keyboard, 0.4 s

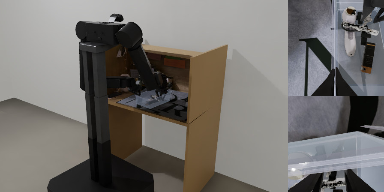R 136 767 2049, 1 100 0, 58 0 -81, 36. L -36 722 2014, 43 79 45, 71 1 -70, 1. Base. Camera 795, 0 34 94, 100 0 0

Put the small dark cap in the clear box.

R> d15 r68 w5 i9 l12 z14 L> x1
